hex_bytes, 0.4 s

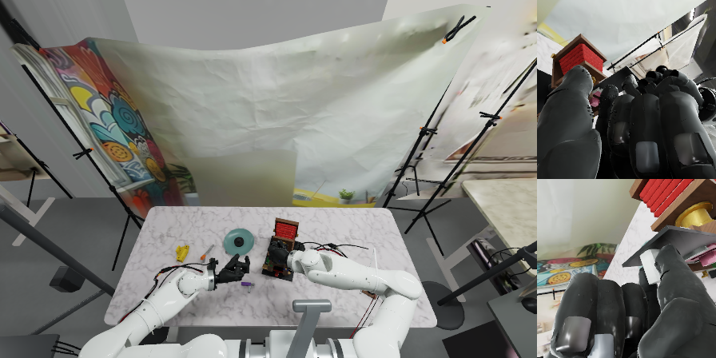R 53 1015 522, 13 86 50, 97 0 -24, 13, tips 25 -142 204, 33 -148 187, 12 -122 113, 25 -126 115, 25 -115 98. L -110 1007 476, 22 25 94, 97 -1 -23, 25, tips -13 151 189, -2 173 194, -9 130 109, -4 127 98, 8 126 85. Camera 1320, 0 73 69, 100 -1 0

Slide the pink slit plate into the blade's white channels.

7CA7FD85E800800800FFF800800800800800800800800800800800800800800800800800800800800800B4D800800800800800800800800800800800800800800800
